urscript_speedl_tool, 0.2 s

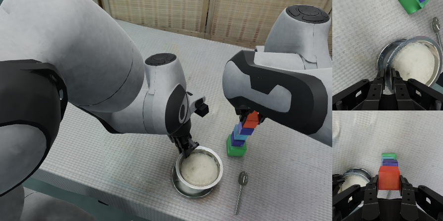R 233 606 374, -1 100 -1, 100 1 -7, 33. L 58 731 333, 21 95 -23, 64 -30 -71, 11. Camera 812, 1 84 55, 100 -1 0

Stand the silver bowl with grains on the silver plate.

speedl(in_tool([0.007, 0.007, 0.000, -0.03, 0.02, 0.00]), a=5) # right
rq_move(254) # right
speedl(in_tool([-0.002, -0.007, 0.027, 0.00, 0.00, 0.00]), a=5) # left
rq_move(255) # left
